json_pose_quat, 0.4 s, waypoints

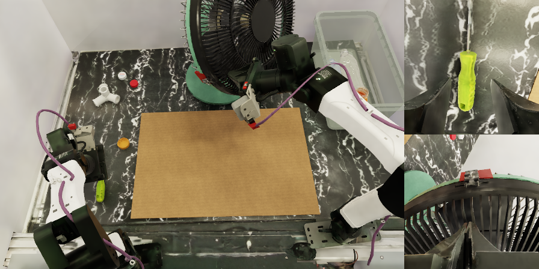R 363 -43 300, 36 82 -45, 24 38 89, 0. L 244 381 62, 47 0 -88, 4 -100 2, 44. Camera -171 63 942, 50 -1 -86, -11 -99 -5
{"right": {"position": [0.363, -0.043, 0.300], "rotation": [0.093, 0.204, 0.826, 0.517], "gripper": 0.000}, "left": {"position": [0.244, 0.381, 0.062], "rotation": [0.004, 0.970, 0.023, 0.242], "gripper": 0.044}}

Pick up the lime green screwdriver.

{"left": {"position": [0.243, 0.385, 0.058], "rotation": [-0.005, 0.972, 0.027, 0.234]}}
